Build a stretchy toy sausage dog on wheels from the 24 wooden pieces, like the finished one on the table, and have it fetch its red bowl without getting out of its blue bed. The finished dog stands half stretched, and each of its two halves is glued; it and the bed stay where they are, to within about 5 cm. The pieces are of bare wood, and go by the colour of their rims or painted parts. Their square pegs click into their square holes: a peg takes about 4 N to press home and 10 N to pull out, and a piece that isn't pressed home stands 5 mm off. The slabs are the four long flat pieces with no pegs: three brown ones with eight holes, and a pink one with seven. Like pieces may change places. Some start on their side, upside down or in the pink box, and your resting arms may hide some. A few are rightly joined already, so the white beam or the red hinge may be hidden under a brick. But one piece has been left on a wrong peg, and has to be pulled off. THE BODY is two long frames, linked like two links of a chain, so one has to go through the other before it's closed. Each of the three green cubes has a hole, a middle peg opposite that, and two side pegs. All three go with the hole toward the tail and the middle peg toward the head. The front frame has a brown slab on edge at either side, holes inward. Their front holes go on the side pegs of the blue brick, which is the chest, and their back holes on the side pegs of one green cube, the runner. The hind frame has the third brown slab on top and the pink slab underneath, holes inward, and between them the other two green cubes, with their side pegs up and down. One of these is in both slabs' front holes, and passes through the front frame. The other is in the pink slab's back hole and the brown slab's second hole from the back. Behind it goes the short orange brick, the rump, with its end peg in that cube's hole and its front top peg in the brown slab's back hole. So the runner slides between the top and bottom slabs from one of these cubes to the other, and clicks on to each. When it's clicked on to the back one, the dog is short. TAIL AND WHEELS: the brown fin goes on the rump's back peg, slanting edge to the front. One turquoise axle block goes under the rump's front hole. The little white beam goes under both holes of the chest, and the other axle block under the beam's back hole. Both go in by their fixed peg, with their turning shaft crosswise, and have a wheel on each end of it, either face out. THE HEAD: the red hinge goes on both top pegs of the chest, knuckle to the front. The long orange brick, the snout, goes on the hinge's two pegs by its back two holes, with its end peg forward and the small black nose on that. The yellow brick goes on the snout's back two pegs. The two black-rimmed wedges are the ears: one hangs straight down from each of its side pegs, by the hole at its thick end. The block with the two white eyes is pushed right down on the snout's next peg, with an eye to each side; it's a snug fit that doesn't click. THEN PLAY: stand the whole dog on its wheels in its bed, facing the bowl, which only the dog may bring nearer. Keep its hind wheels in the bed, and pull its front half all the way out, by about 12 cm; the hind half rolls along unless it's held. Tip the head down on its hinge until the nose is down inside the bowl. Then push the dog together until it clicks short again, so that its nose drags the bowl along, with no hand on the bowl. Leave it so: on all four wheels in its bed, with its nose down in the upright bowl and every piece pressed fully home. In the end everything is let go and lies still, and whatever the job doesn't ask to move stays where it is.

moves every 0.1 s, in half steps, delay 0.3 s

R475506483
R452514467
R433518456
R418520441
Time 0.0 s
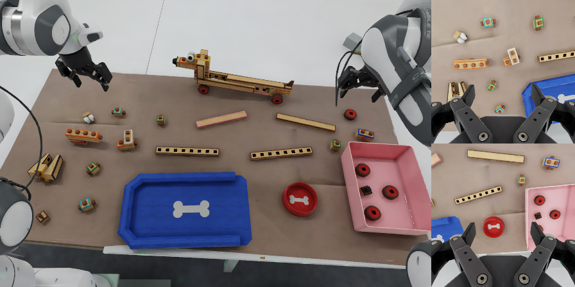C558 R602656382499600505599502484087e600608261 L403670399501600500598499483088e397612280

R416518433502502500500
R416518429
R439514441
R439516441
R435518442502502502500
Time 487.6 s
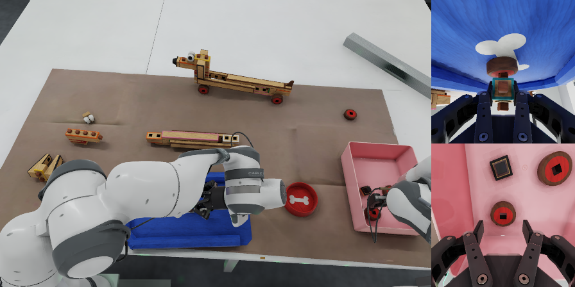C558 R643731325499600499600501496065e619614221 L478735332422561512477490403032e439628288

L492512494507498480490
L492512494507498482490
L492514494505498484490
L494512494503500488490
L494512494500500492490
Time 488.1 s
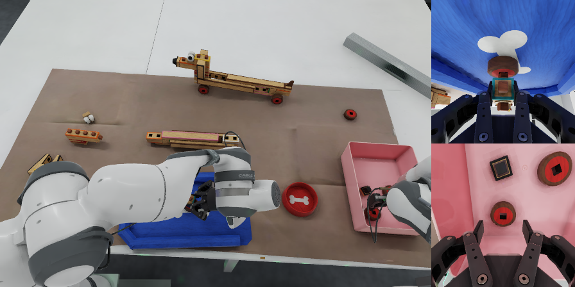C558 R643731325499600499600501496065e619614221 L478735331429568517476499403032e434623284

L494512494500500494490
L494512494
L494512494
L494512494
L494512494
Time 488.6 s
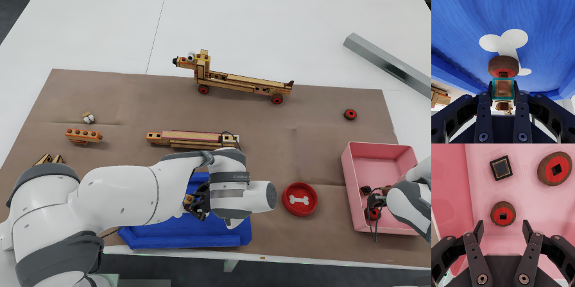C558 R643731325499600499600501496065e619614221 L478735331432571519476502403032e431621282

L494512494
L496510496500500492490
L498508496501500490490
L496514494501500488490
L496518494501500486490
L496522492498500492490
L496528492494500498490
L496530492490500505490
L498530492487500511490
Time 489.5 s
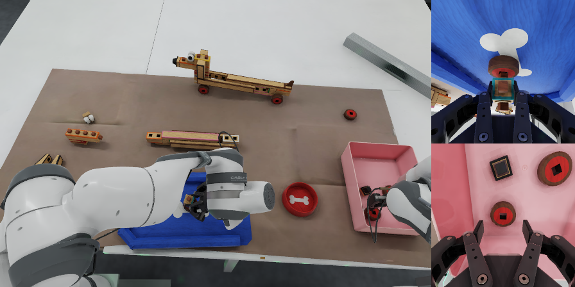C558 R643731325499600499600501496065e619614221 L477735331434573520476505403032e430620281

L498532492485500515490
L498534492483500517490
L498534492483500515490
L498534492485500513490
L497534490486500509490
L497534490488502507490
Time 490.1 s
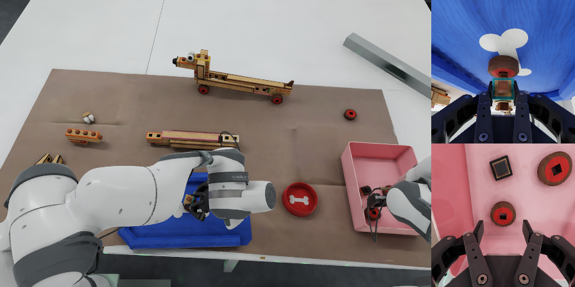C558 R643731325499600499600501496065e619614221 L477735331432571519476503403032e431620282

L497534490488502505490
L497534490488502505490
L497534490488502505490
L497534490488502505490
L497528490496502500490
L498522492504500498490
L496516492510500493490
L496514494514500493490
L494518492509502483490
L492524492503504476490
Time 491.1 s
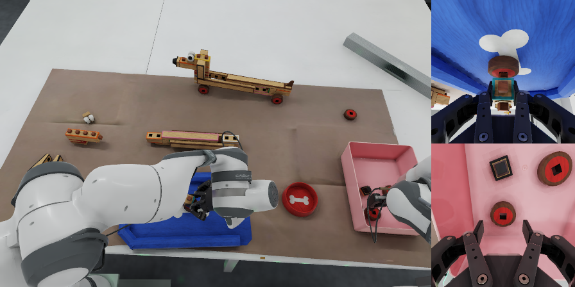C558 R643731325499600499600501496065e619614221 L478735331430570517477502403032e432621283

L494526494489506481490
L494526494477504487490
L496526496474502502490
L498526496475502513490
L500526496475502517490
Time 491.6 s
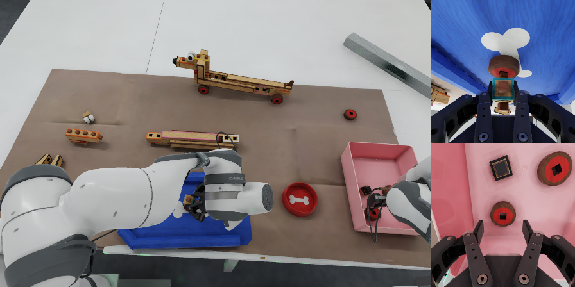C558 R643731325499600499600501496065e619614221 L477735331436574520477507403032e429619280

L502526496473500520490
L504526494479500525490
L506526494486500531490
L504526492499500524490
L504526492511502513490
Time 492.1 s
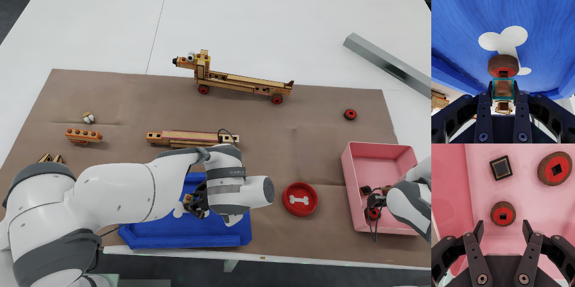C558 R643731325499600499600501496065e619614221 L477735332432572515476498403032e430621282

L501530490512502499490
L499532490507502488490
L497536490499502484490
L493542490493502484490
L493542490491500486490
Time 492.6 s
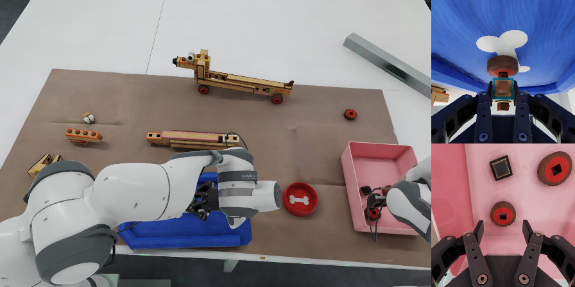C558 R643731325499600499600501496065e619614221 L477735331426565516477498403032e435624285

L494542492491500490490
L494542492492500492490
L494542492492500492490
L496542492490500493490
L496542492490500493490
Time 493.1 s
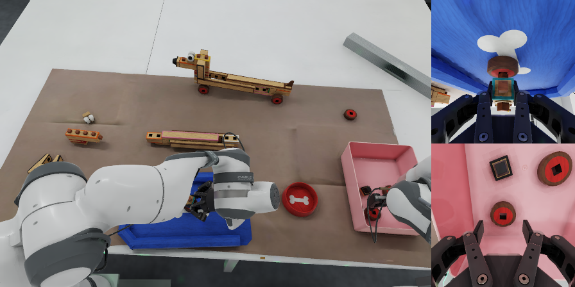C558 R643731325499600499600500496065e619614221 L477735331429568518476501403032e433622283

L496542492490500495490
L496542492490500495490
L498516496496500496490
L500492500500500500490
L500484500
L500476500
L500476500
L500476500
L500476500
L500476500
L500478500
L500482498
L500488498
L500496498
hold
L500504500
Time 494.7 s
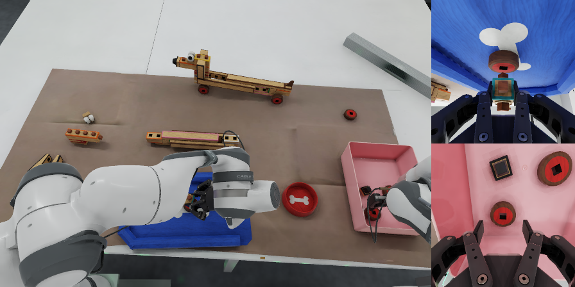C558 R643731325499600499600500496065e619614221 L477733331429568518477502403032e432621282

L500504502
L500504500
L502504500
L502504500
L502504500
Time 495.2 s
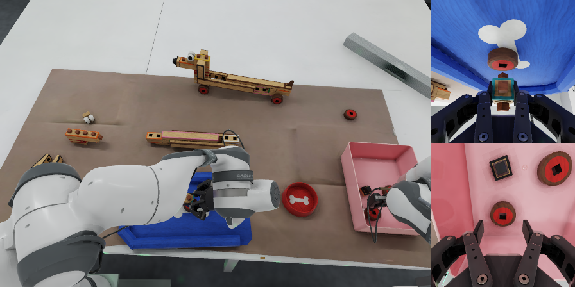C558 R643731325499600499600500496065e619614221 L477732331429568518477501403032e432621282

L502504500
L502504500
L502504500
L502504502
L502504502
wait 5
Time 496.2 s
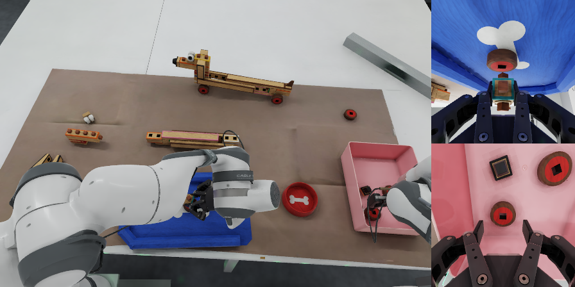C558 R643731325499600499600500496065e619614221 L477732331429568518476500403032e432621282

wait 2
L498500500496490508490
L498500500495480514490
L500504500491470521490
L504510502491464523490
L506514502491462525490
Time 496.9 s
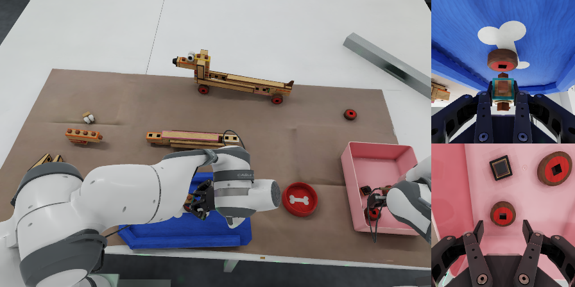C558 R643731325499600499600500496065e619614221 L477732331428567516478500403032e433622283

L508516502494460526490
L510512499496460526490
L512510497496462526490
L514506497496462526490
L514504497496462526490
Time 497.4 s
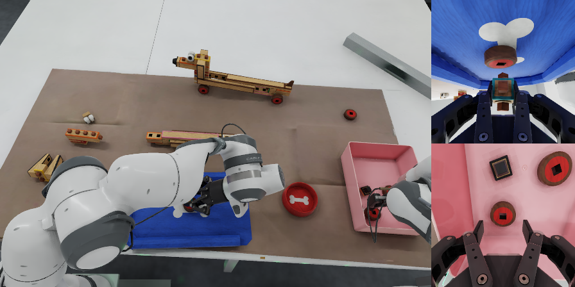C558 R643731325499600499600500496065e619614221 L475732331418556496498490401032e441631292

L514504497499472520490
L514504499503484512490
L512502497506492508490
L510494493506496506490
L508490492508496504490
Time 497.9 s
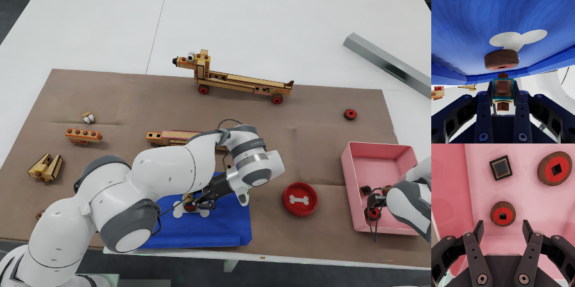C558 R643731325499600499600500496065e619614221 L476733331413543476520485403032e448644300

L506492494508496504490
L502496496506496502490
hold
hold
hold
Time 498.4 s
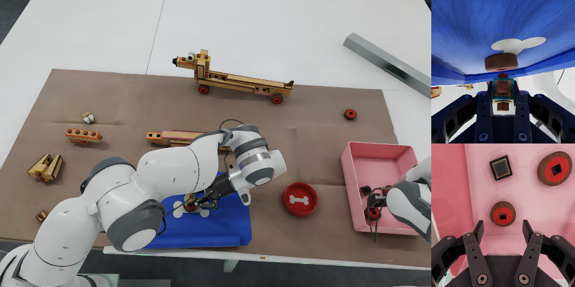C558 R643731325499600499600500496065e619614221 L477733331413542474522487403032e450647300

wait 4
L498502498
L498506498
L498510498
L498512498
L498514498
L498516498
L498518498
L500520500
L500522500
L500524500
L500522500
L500520500
L500518500
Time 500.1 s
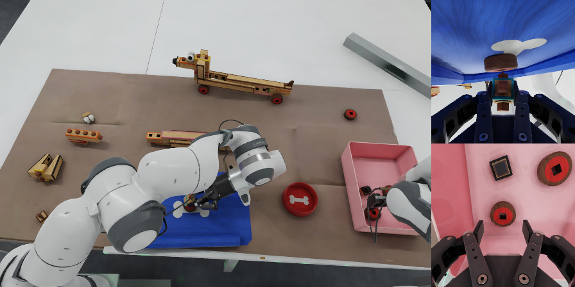C558 R643731325499600499600500496065e619614221 L477734331413542474523488404032e451647300

L500516502
L500514500
L500514500
L500514500
L500514500
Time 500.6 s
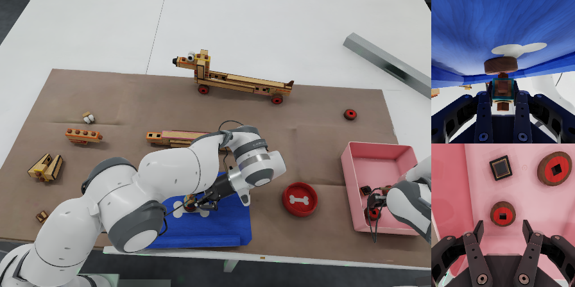C558 R643731325499600499600500496065e619614221 L477735330413542474523488403032e451647300

L500508500
L500504500
L506504500
L512504497
L518504497
L524504495
L524506501
L525506509
L523506511
L523506517
L523506521
L521504521
L519504519
L519504517
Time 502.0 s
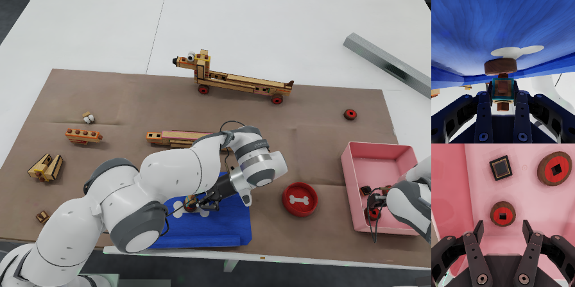C558 R643731325499600499600500496065e619614221 L478735331413542474523488403032e452648300

L515504515
L515504515
L515504515
L515504515
L515504515
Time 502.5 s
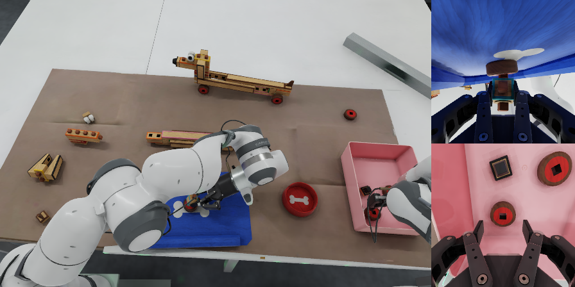C558 R643731325499600499600500496065e619614221 L479735331413542473524488404032e452650301

L515504515
L515504515
L515504515
L509504510504504494490
L504504504507504488490
L500504500509504483490
L498504498511504481490
L498506498515502475490
L496506498516502469490
L496508498516500469490
L496508498516500469490
L496508498514502471490
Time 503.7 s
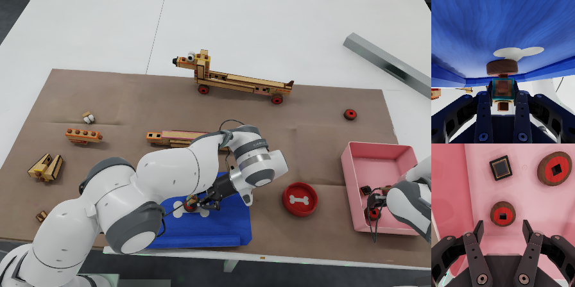C558 R643731325499600499600500496065e619614221 L479735331415546476522491403032e450646299

L496510498513502475490
L496510498511502477490
L496510498511502479490
L496510498511502479490
L496512498509502479490
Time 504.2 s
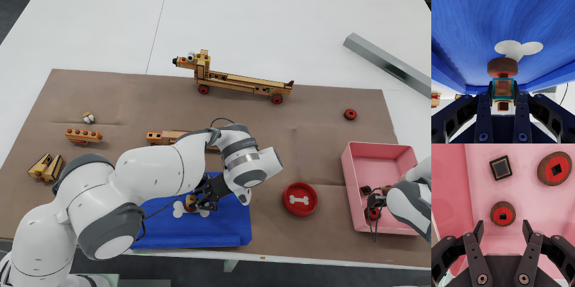C558 R643731325499600499600500496065e619614221 L479735331423561481522496402032e442634295

L496512498509502481490
L496514498507500484490
L498514498505500488490
L498512498504502492490
L498512498502502494490
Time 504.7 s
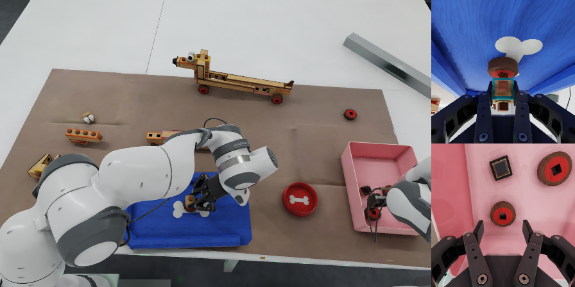C558 R643731325499600499600500496065e619614221 L478735331429569485521500402032e437628291

L498512498
L498512500
L498512500
L498512500
L498512498
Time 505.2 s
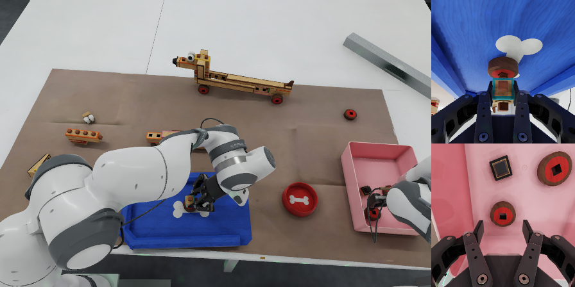C558 R643731325499600499600500496065e619614221 L478735330431571486522501402032e436627290

L498502500500500498490
L500492500500500500490
L500486500
L500480500
L498480500492510506490
L498480500487522513490
L496482502481532519490
L498482508477540523490
L503484516477544525490
L507484520477544525490
L507486520475544525490
L507486522475544525490
L507486522475544525490
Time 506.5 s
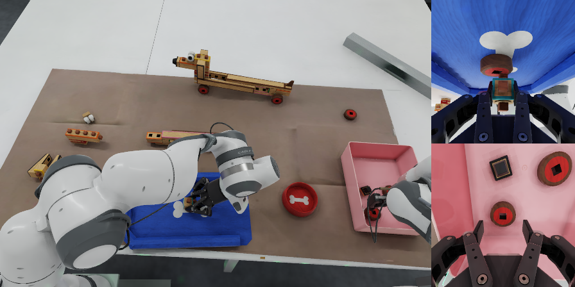C558 R643731325499600499600500496065e619614221 L476735328424564489509494401032e438629291

L507488522475544525490
L509492520483532519490
L509496520489522513490
L509500520492514508490
L509506520494510504490
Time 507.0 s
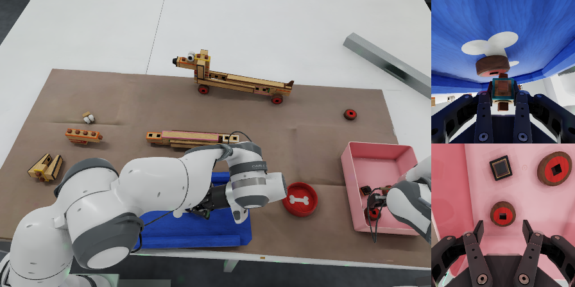C558 R643731325499600499600500496065e619614221 L476735329415553499488480403032e444633292

L509506518494510504490
L509508518494508504490
L513508519496508502490
L519508523496508502490
L521510523496508502490
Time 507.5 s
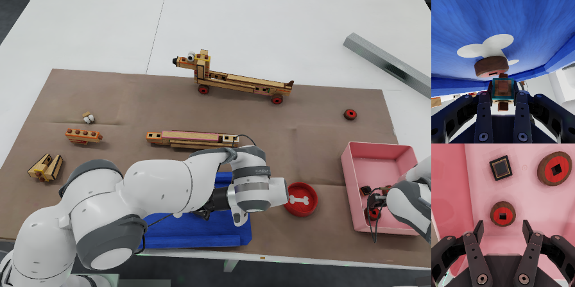C558 R643731325499600499600500496065e619614221 L476735329413549503483476404032e445635292

L523510525496510502490
L526510527496510500490
L528512526496510500490
L527512524496510500490
L527510522496508500490
L525510523496508500490
L523510521498508500490
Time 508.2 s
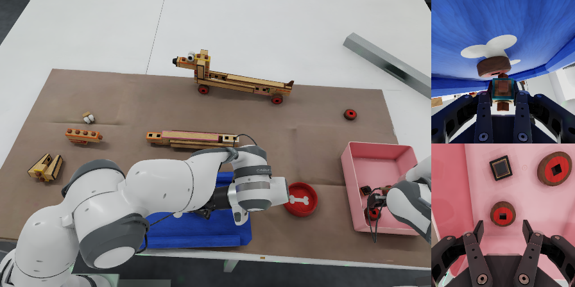C558 R643731325499600499600500496065e619614221 L476735330413548503484476404032e446636292

L519504519496510500490
L513496517496508502490
L511494517496510502490
L509490516498508502490
L505490512498508502490
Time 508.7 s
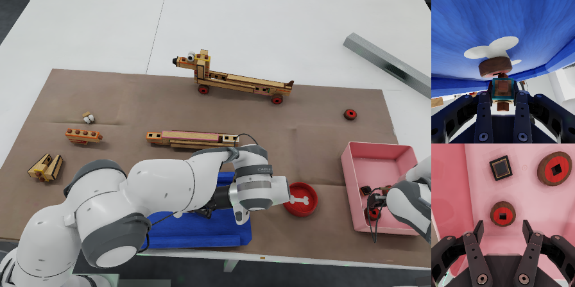C558 R643731325499600499600501496065e619614221 L477735330412548503484476404032e446636293

L499490510498508502490
L499492510498508502490
L499494510498508502490
L498498508496508502490
L498504508496508502490
L498504508496510502490
L500506508496510500490
L505506510496510500490
L509506514498510500490
L511508513498510500490
L513508515498510500490
L515508517498510500490
L517510519498510500490
L519510519498510500490
L521510519498510500490
L521510519498510500490
L521510519498510500490
L521510519498508500490
L519510519496508500490
L519510519496508500490
L519510519496508500490
L519510519496508500490
L519510519496508500490
L519510519496508500490
L519510519496508500490
L513502511496508500490
L504496504496508500490
L502492504496508500490
L498488506496508500490
L498488506496508500490
L498488506496508500490
L498488506496508500490
L498490506496508500490
L498492508498508500490
L498494508500506500490
L498496508
L498500508
L498502508
L498504508
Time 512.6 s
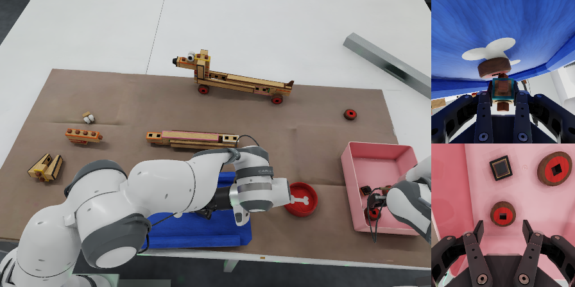C558 R643731325499600499600501496065e619614221 L477735330412548504482474405032e447636292

L498504508
L498506508
L498506508
L498506508
L498506508
L498506508
L498506508
L498506508
L498506508
L498506508
L498506508
L498506508
L503506510
L509506510
L513506509
L519506509
L521506509
L525506511
L525506515
L527506520
L527508524
L528508528
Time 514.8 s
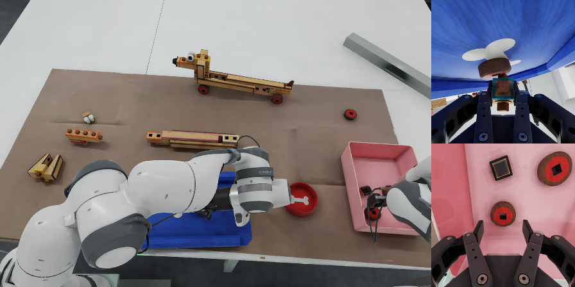C558 R643731325499600499600501496065e619614221 L478735330412548505481474405032e447637292

L526508527
L524508527
L519506523
L515504519
L515504517
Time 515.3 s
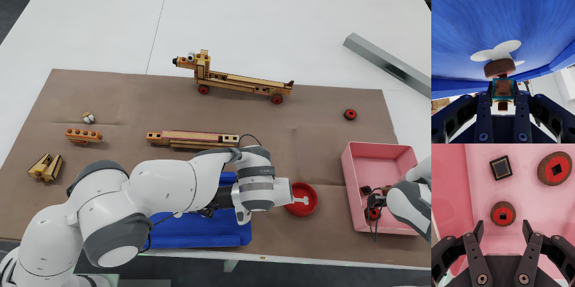C558 R643731325499600499600501496065e619614221 L479736331413549505480474405032e447637293

L515504517
L515504517
L515504517
L513504517
L511504511
L508504508
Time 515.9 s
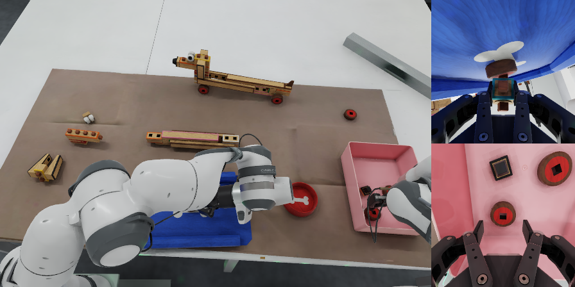C558 R643731325499600499600501496065e619614221 L480736332413549505480474406032e448638293

L508504506
L508504506
L508504504
L508504504
L504504502507502490490
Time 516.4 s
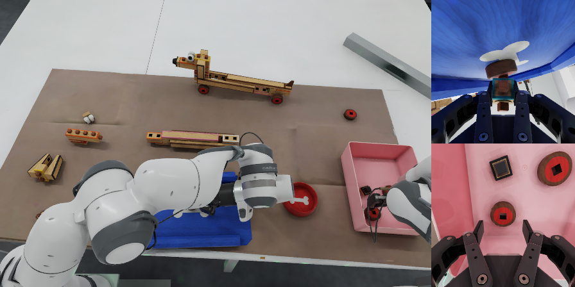C558 R643731325499600499600501496065e619614221 L480736333412548504481474405032e449640294

L498504498513502481490
L498504498513502481490
L496504496516502473490
L492506494520500469490
L490506493522498467490
L485506489520498469490
L481506485518496473490
L481506483517496475490
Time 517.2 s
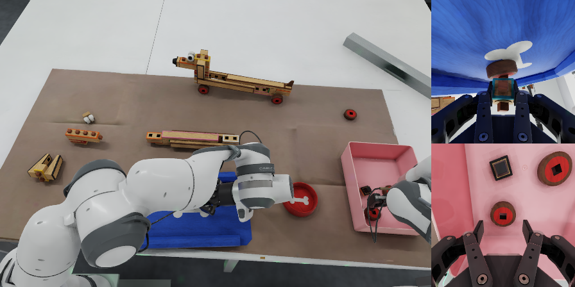C558 R643731325499600499600501496065e619614221 L482736334417555508477480405032e446636292

L481506481515496477490
L481506481515494477490
L481506481515494477490
L481506481513494479490
L481506481513494479490
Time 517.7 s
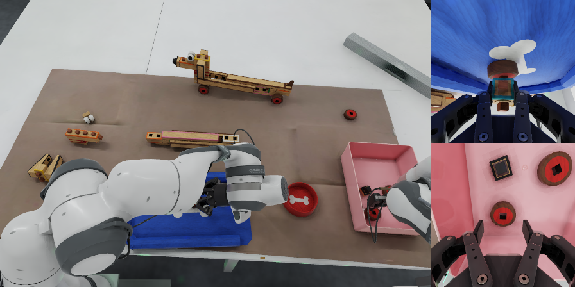C558 R643731325499600499600501496065e619614221 L482736335425564514474491404032e439628288

L481508481511494481490
L481506483509494485490
L481506483507494490490
L483506483506492492490
L483506483506492494490
